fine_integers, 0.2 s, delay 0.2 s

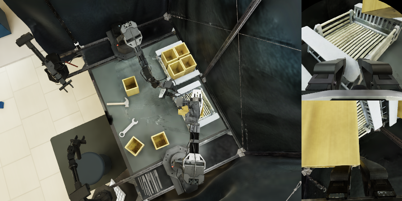R 241 -186 256, 40 13 -91, 41 86 30, 7. L 174 -50 98, 61 -66 -43, -73 -68 0, 20. Camera -143 -323 1426, 10 22 -97, 91 -41 0
24091,-18570,25579,6777,26748,3183,723,17351,-4954,9775,21558,-9381,13516,1986

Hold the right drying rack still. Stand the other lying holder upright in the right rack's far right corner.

27801,-18030,25566,3217,25414,1608,0,17395,-4447,8309,21903,-9449,13299,1962
